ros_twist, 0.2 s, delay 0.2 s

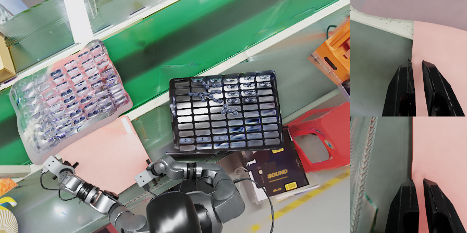R 154 131 27, -10 67 -73, 97 24 9, 9. L 314 433 45, 53 33 -78, 50 -87 -3, 11. Camera 146 -50 1084, 20 -3 -98, -32 -95 -4

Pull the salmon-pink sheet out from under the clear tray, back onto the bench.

right_twist: {linear: {x: -0.024, y: -0.004, z: -0.004}, angular: {x: 0.00, y: 0.00, z: 0.00}}
right_gripper: {position: 0.000}
left_twist: {linear: {x: -0.025, y: -0.007, z: 0.008}, angular: {x: -0.01, y: 0.03, z: 0.03}}
left_gripper: {position: 0.000}
